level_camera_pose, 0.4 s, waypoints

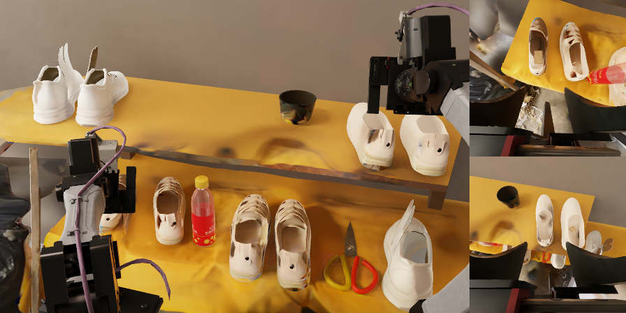R 311 408 855, 7 43 90, 100 0 -8, 87. L -282 677 896, 1 57 82, 100 -2 0, 87. Camera 827, 0 52 85, 100 0 0
R578602464507543590600500492087 L429669474501557582600498500087

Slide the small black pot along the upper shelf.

R553612487519530593598498481087 L423694481500562579600499500087
